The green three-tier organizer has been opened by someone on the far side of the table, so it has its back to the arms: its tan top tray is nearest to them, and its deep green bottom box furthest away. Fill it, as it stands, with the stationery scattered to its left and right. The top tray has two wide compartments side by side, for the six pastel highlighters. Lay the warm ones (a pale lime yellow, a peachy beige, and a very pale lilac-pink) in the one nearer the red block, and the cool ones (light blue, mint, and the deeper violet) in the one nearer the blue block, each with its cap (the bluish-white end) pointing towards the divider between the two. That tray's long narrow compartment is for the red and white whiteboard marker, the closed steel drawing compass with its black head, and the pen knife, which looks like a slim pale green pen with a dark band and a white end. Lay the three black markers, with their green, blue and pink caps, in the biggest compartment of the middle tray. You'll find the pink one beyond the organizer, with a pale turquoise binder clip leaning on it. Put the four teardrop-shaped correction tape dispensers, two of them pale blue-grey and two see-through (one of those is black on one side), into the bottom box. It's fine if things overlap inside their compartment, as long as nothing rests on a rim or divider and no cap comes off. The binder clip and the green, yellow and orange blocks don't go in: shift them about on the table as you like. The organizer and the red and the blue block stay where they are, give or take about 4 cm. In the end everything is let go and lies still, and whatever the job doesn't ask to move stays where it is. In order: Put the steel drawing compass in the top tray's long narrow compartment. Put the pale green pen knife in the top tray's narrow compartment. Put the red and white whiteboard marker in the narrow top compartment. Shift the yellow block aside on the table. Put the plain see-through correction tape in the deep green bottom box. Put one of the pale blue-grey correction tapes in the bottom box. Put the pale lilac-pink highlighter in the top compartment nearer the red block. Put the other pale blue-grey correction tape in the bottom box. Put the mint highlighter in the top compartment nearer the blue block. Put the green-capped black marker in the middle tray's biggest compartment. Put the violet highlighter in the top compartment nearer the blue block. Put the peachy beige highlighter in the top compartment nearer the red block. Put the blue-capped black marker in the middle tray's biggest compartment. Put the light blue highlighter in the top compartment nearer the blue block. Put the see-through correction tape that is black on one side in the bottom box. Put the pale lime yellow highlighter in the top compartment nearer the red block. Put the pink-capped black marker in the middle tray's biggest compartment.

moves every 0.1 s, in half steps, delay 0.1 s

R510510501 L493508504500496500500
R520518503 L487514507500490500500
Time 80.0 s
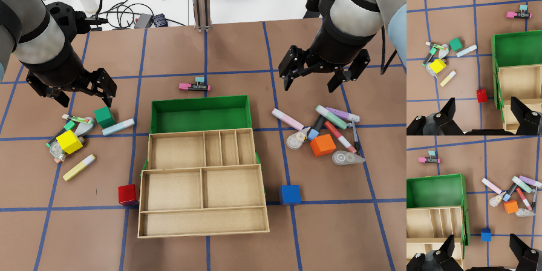C566 R548620329489599497599510497088 L432620322498600500600502498088

R550546507500498497460 L469536520500476500460
R575568509501496496460 L452554532500462500460
R609598515503494494460 L433580546500446500460
R633620516501494493490 L414600556500432500490
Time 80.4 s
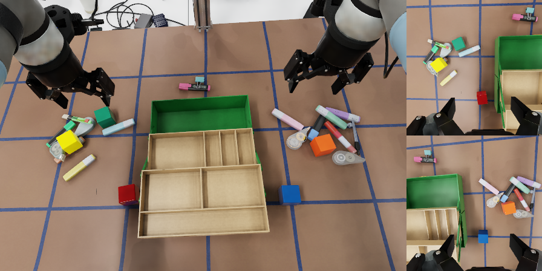C566 R554626330490599497600510498075 L428624325498600500600502509081

R651636517503494491460 L403614564500424497460
R661646518503494491463 L396622569500418497465
R667652518503494491476 L392626570500414497479
R668654517503492491476 L390630572501414499481
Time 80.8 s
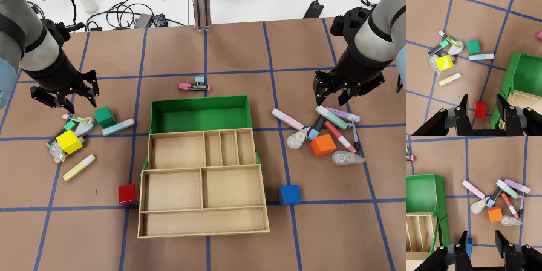C566 R572642332494600498600506501038 L417638333499600500592501540045

R670654518503492491485 L387630572501412499485
R670654518503492491500 L387630572501412499494
R659644516501494493500 L387630572501412499500
R647634516501494493500 L389630570501412499500
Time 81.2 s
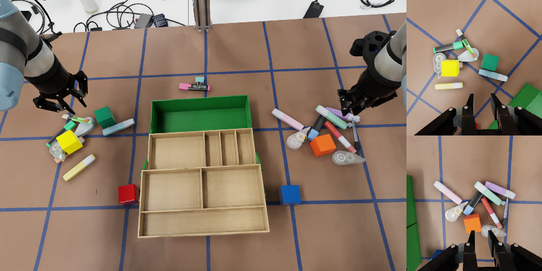C566 R592660335497600499600503504023 L403654341499600500571501570030

R617608512501496496500 L397622567501420499500
R591584508501496496500 L406612562501426499500
R561556504 L424588549500442500500
R535534501 L442566539500454500500
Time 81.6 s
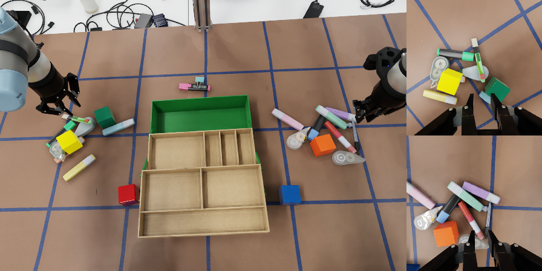C566 R606673336499600500600501506023 L391668349500600500544500590030

R520520500 L462542524500470500500
R510510498 L476524516500482500500
R506506500 L487512510500490500500
R503504500 L493506507
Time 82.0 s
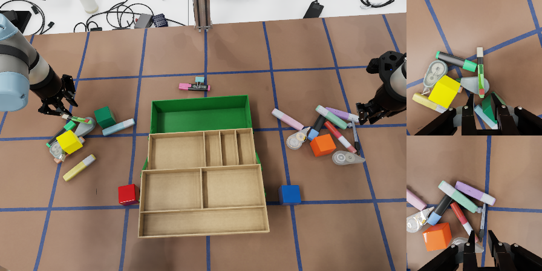C566 R608675336500600500600500507023 L387673352500600499533501594030

L496502504
hold
hold
hold
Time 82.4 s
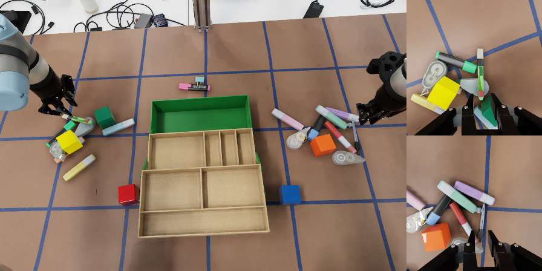C566 R608675336500600500600500507023 L386673352500600500532501595030

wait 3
R504508493500504500500
R510516487500510500500
R515544481500514500500
R518568479500516500500
R514588483500514500500
R510600487500510500500
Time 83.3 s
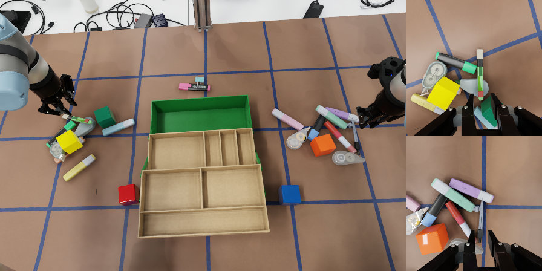C566 R610681334500600500600500501023 L386673352500600500532501595030

R504590493
R503578497
R501562499
R501550499
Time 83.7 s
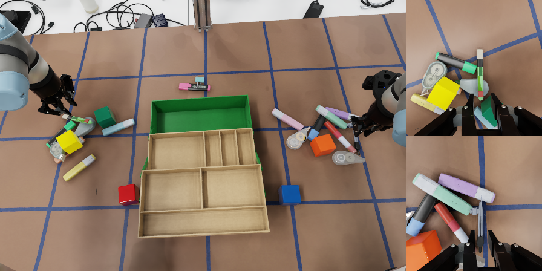C566 R611691334500600500600500499023 L386673352500600500532500595030

R501534499
R500522500
R500512500500500500476
R500506500500500500476
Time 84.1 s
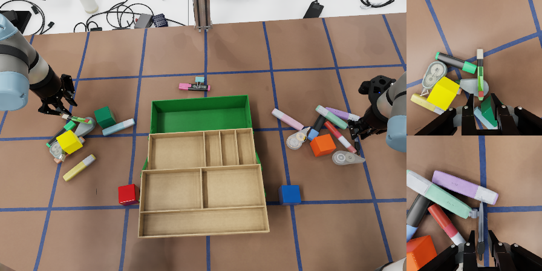C566 R611695333500600500600500499023 L387673352500600499532501595030

R500504500500500500476
hold
R500502500500500500489
R500500500500500500492
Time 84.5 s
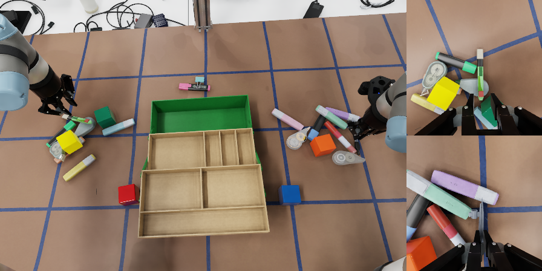C566 R611695333500600500600500499008 L387673352500600499532501595030

R500500500500500500492
R500500500500500500492
R500486500
R500474500
R483448489500506500492
R469422480500514500492
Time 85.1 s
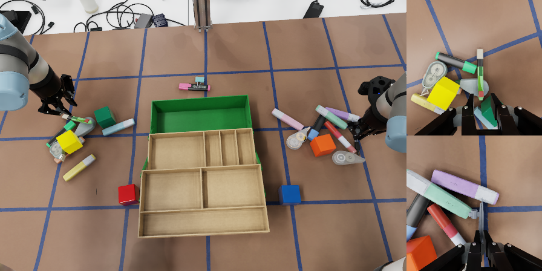C566 R611694333500600500600500498008 L387673352500600499532501595030

R432406458497530500492
R399398437497544500492
R371398418496554501492
R355396408496562501492
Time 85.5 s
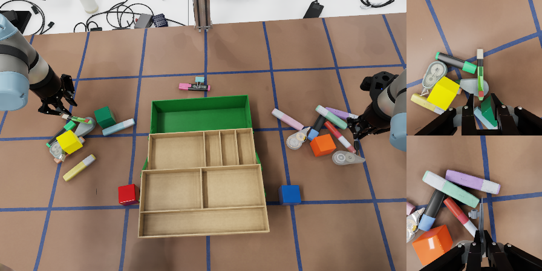C566 R602683328500600499599500485008 L387673352500600499532501595030

R345398401496564501492
R342398398496566501492
R341398397496568501492
R339398395496568501492
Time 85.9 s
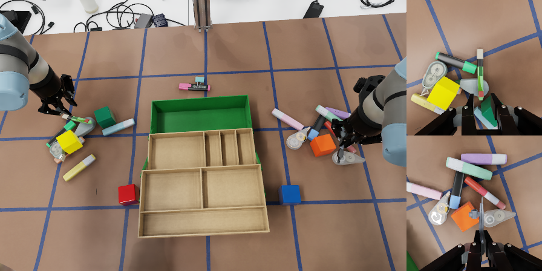C566 R584671316498600497591500459008 L387673352500600499532501595030

R339398395496568501492
R339398395496568501492
R338400394497568503492
R336402393497568503492
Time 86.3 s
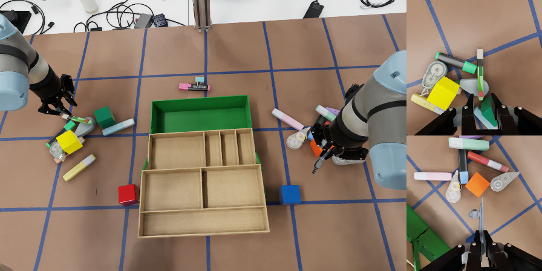C566 R565659304497600496576500435008 L387673352500600499532501595030

R334412393499570504492
R332420391499570504492
R328436390497572506492
R325450387497572506492
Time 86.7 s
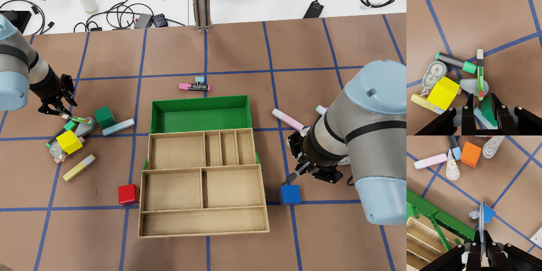C566 R545650291494600496554500416008 L387673352500600499532501595030

R324468386497572506492
R322482384499572504492
R332498391499566504492
R344510397500562506492
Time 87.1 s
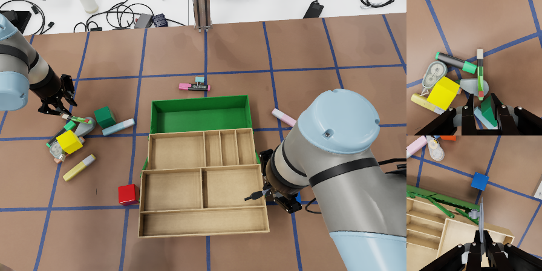C566 R524646278491600497527500404008 L387673352500600499532501595030

R375514416499548504492
R403516433500538503492
R437512455500524503492
R462506473500514503492
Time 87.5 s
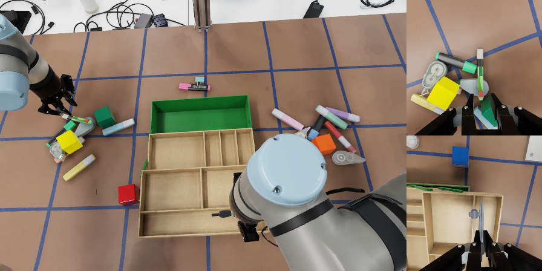C566 R509648269490599499507500400008 L387673352500600499532501595030

R480504486500508500492
R490500493
R496500496
hold
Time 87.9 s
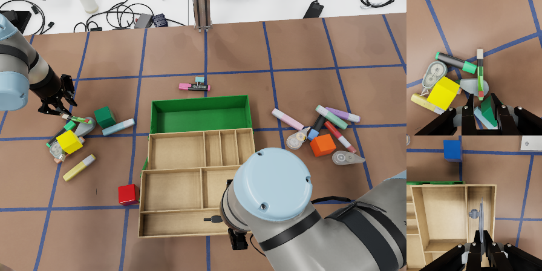C566 R507649267489599499504500400008 L387673352500600499532501595030

hold
hold
hold
hold
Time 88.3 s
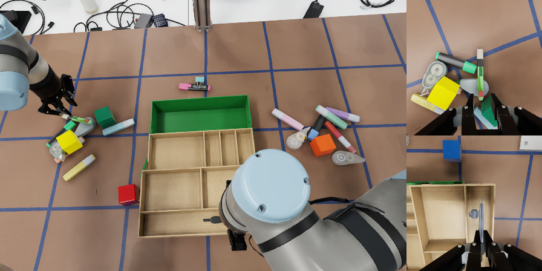C566 R507648267490599499504500400008 L387673352500600500532500595030

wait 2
R503510500 L503510500
R506520500501498501492 L504522499
R506536500 L508548497
R507550499 L513574496
R506556500 L510586496
R503558500 L508590497
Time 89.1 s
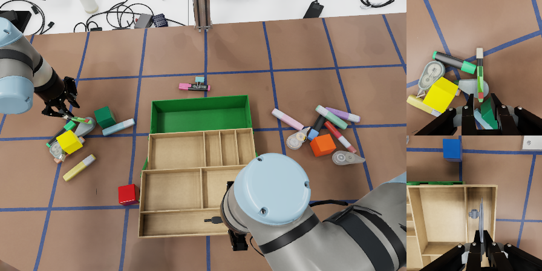C566 R507652267489599500505501400008 L387679352500600500532500595030

R503554500 L506578497
R501548499 L503568497
R501536499 L503554497
R501524499 L501544499
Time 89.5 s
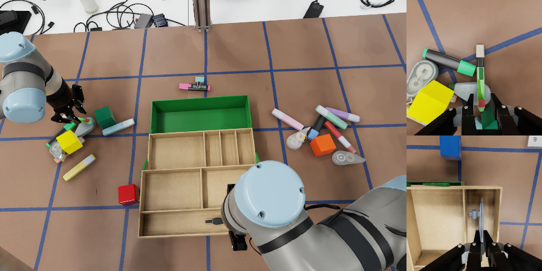C566 R507658267489599500505501400008 L388688352500600500532500595030

R501514499 L500532497
R501508499 L500522497
R500506500499500501514 L500514497500500500470
R500506500499500501507 L500510497500500500470
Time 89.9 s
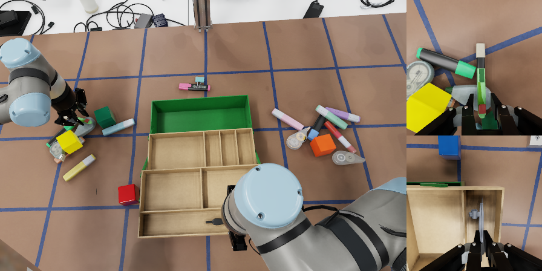C566 R507659267489599500505501400008 L388691352500600500532500595030

R500506500499500501507 L500506497500500500470
R500504500500500500507 L500504497
L501502499500500500478
L500502500499500499486
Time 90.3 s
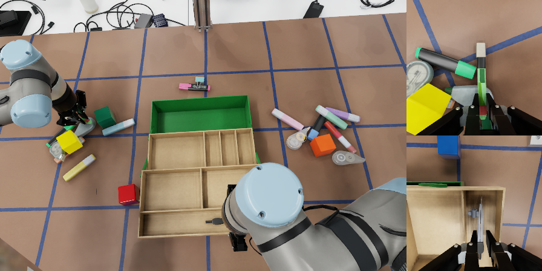C566 R507660267488599500505500400015 L388692352500600500532500595014

L500502500499500499486
L500502500499500499486
R500486497 L500488500
R499472499 L501474499
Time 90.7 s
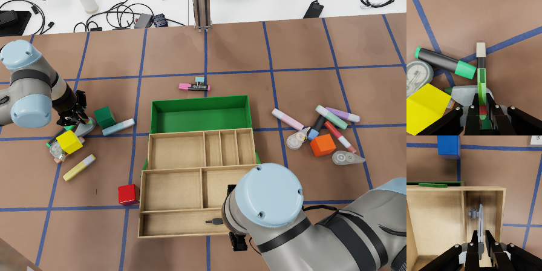C566 R507660267489599500505501400015 L388692352500600500532500595014

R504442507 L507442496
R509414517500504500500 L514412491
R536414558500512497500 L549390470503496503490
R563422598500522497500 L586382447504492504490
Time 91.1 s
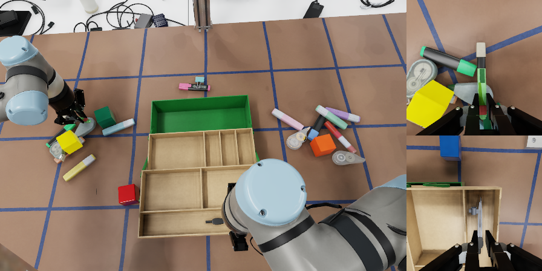C566 R508654268489599500504500400015 L389685351500600499532501595014

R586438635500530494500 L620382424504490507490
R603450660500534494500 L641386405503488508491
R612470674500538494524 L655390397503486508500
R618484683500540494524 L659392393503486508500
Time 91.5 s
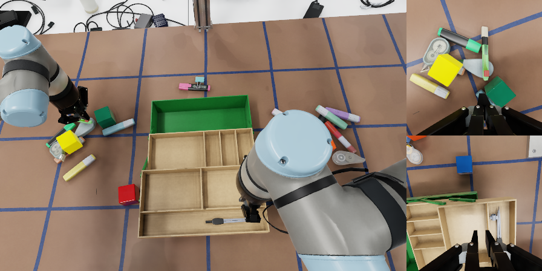C566 R516647282491600501493500400015 L401673343498600500529500596000

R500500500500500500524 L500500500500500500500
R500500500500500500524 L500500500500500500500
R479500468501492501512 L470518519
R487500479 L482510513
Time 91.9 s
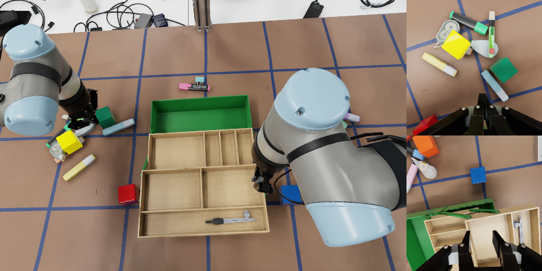C566 R522646291492600501487500401039 L409668338496600500526500596000

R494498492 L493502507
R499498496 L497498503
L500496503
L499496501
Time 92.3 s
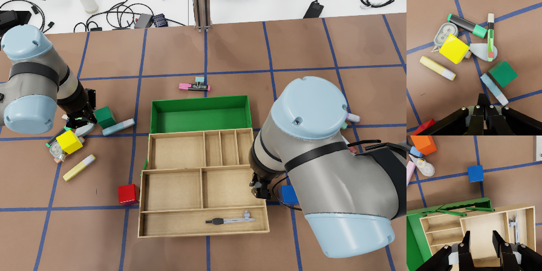C566 R522646290492600502487501401039 L409669339497600501527500596000

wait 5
R513504507499504499500 L490502507
R526506514499508499500 L480504514
R561516532496518499492 L448512536500504497529
R594524547494528497492 L418520554499506496530
R631536567493538499492 L393526569499508496529
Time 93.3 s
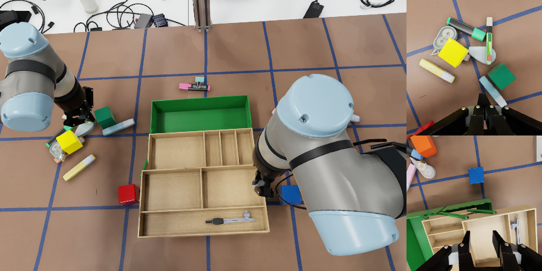C566 R526647292492600502483500401039 L405669341497600501527500596000

R658544579491546497490 L379528577499508493530
R678552588491552497500 L392526567499508496522
R687558592491556497500 L411524556499506496507
R692564593491558497500 L441518537
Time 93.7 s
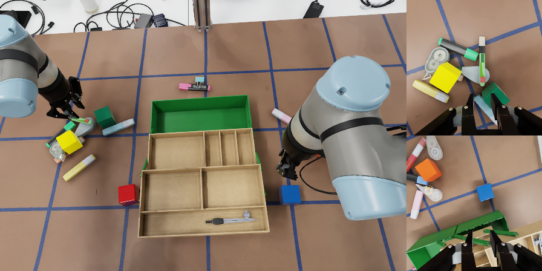C566 R542651300493600500467498406030 L393671349499600501530500595030

R693568594490558499500 L463512523
R693574594490558499500 L480508511
R693578594490558499500 L492506506
R692584596492558500500 L494506503
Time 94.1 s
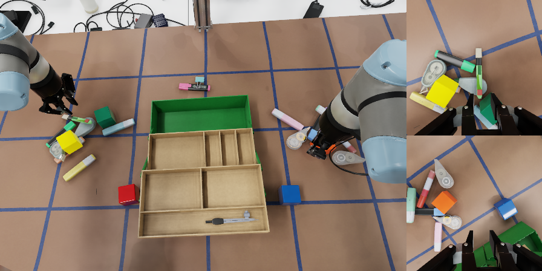C566 R567660313493600497443494418029 L387673353500600500531500595030

R690588595492560500500 L499506501
R679586589492556500500 L499504501
R668584583493552501500
R635568565493542501500
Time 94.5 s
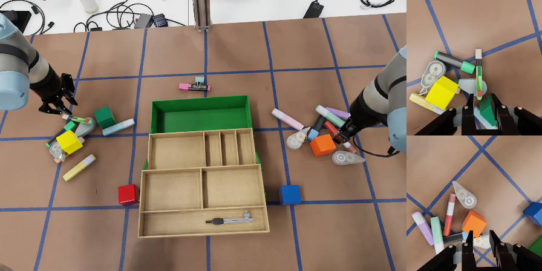C566 R589670324492600495426491434029 L387673353500600500531500595030

R607554551496534501500
R568536533496522501500
R541522521499514501500
R523512511500508500500
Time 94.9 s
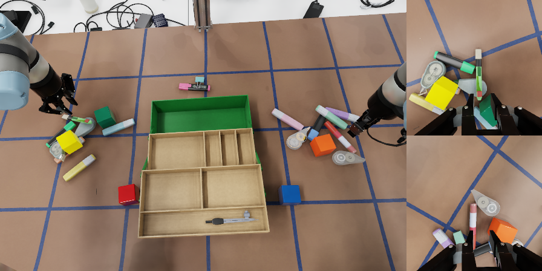C566 R600676329491599494418490444029 L387673353500600500531500595030

R513506507
R507504504
R503502503
hold
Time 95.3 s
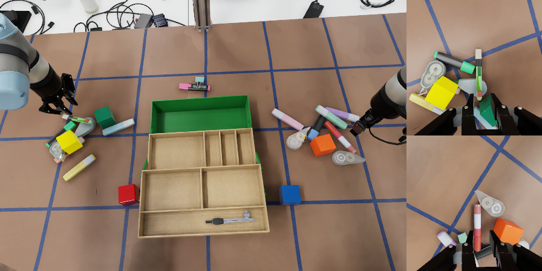C566 R602677330491599495417490446029 L387673353500600500531500595030

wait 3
L508508494
L517514491
L525542488
L530566487
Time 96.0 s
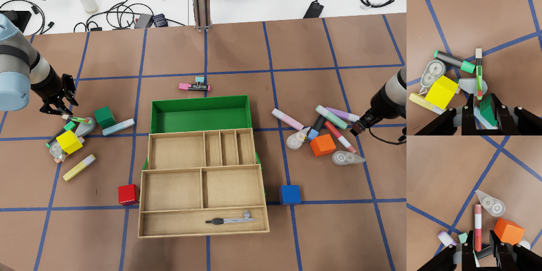C566 R602677330491599495417490446029 L388674352500600500531500595030

L524582490
L515594493
L508584494
L506572497
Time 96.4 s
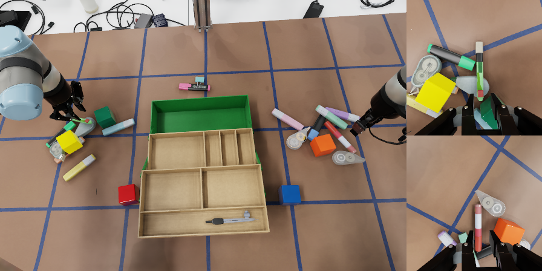C566 R602677330491599495417490446029 L391683351500600500531500595030

L503558497
L501548499
L501536499
L501524499
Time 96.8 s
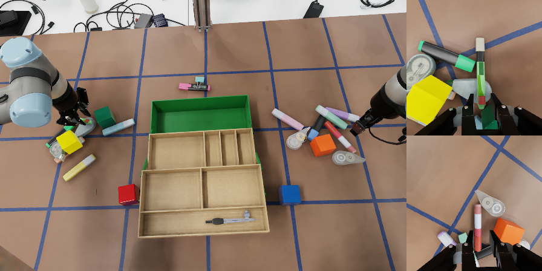C566 R602677330491599495417490446029 L391690351500600500531500595030

L501516499499500499470
L501510499499500499470
L500508500500500500470
L500506500
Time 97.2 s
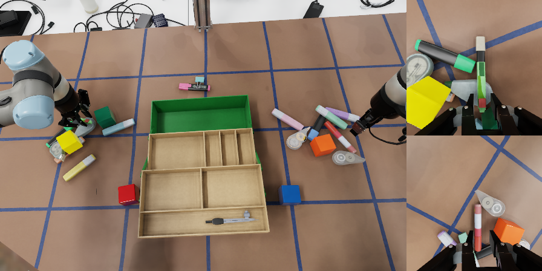C566 R602677330491599495417490446029 L391691351500600500531500595022

L500506500500500500478
L499504499500500500486
L500504497500500500486
L500502497499500499486
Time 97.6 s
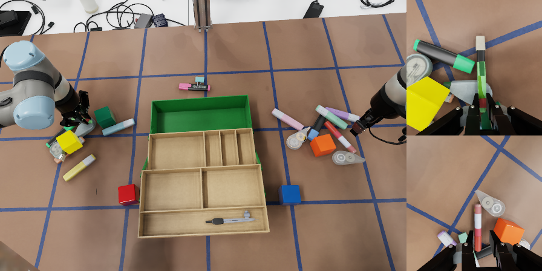C566 R602677330491599495417490446029 L391691351500600501531499595014

hold
hold
L500490497
L500476497
L506444494
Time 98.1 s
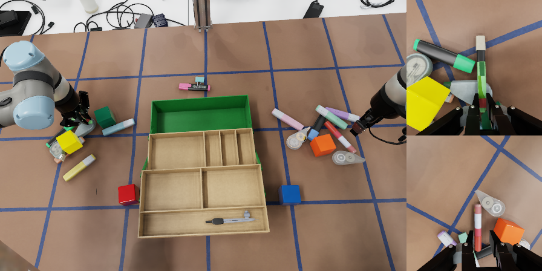C566 R602677330491599495417490446029 L391691351501600500531500595014

L511414491
L548392471501496504490
L586384447503492506490
L620384424503490508490
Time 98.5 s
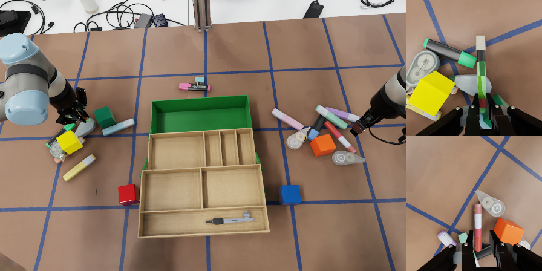C566 R602677330491599495417490446029 L394682349500600500530500595014

L642388407503488508490
L653392398503488508490
L659394393503486508490
L663396391503486508490
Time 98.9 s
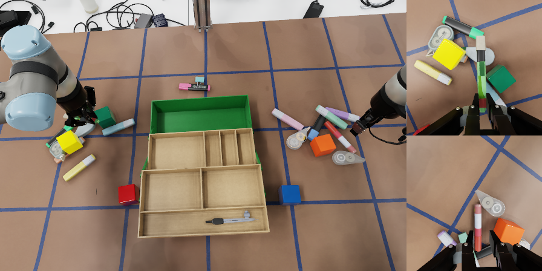C566 R602677330491599495417490446029 L411669338497600501526500597014

L665396390503486508490
L666398388501486507490
L666402388501486507490
L669410385501486507490
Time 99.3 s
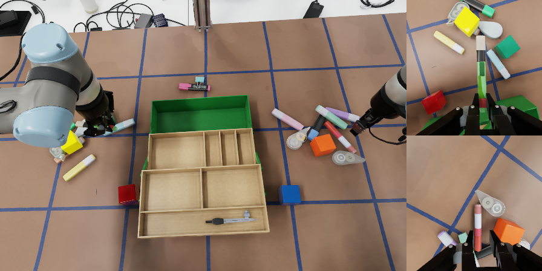C566 R602677330491599495417490446029 L431657325494600501520500598014

L670416384503486508490
L674430383503486508490
L677440380502486510490
L680456380502486510490
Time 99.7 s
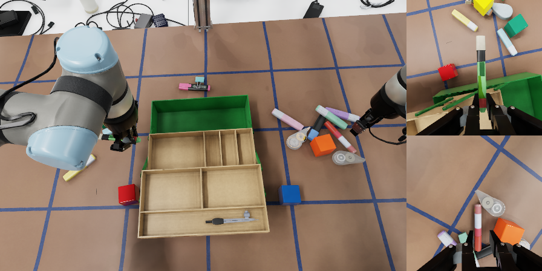C566 R602677330491599495417490446029 L452648312490600501514500599014

L681468378502484510490
L683484377503484508490
L683498377503486508490
L683508377500486508490
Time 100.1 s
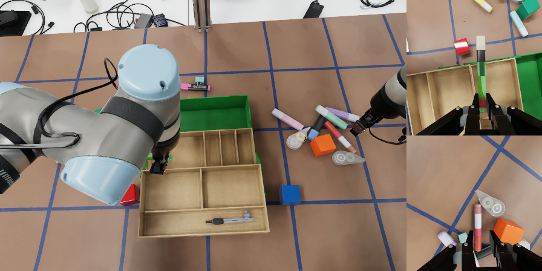C566 R602677330491599495417490446029 L474645297486599501508500600014

L684512378500486508490
L684516378500486508490
L686518377500486508490
L673516384500486508490
